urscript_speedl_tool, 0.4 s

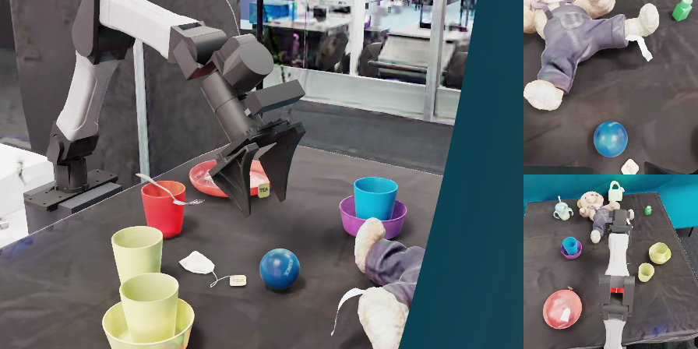R 1 436 996, 48 75 -45, -69 0 -73, 74. Camera 568, 0 37 93, 100 0 0

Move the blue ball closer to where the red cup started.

speedl(in_tool([-0.001, 0.001, -0.001, 0.00, 0.00, 0.00]), a=5)
rq_move(1)
